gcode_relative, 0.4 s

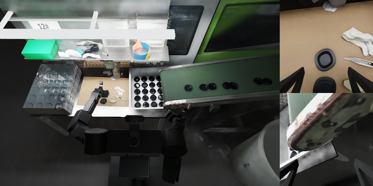R 295 -281 201, 78 3 -62, -30 -86 -41, 99. L 548 324 94, 61 -11 -78, -17 -99 0, 76. Camera -182 -37 1367, 49 2 -87, 2 -100 -1

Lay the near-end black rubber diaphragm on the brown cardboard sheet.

T2 G91 G1 X-0.4 Y-0.5 Z0.2 A0.0 B0.0 C0.0 S77.5
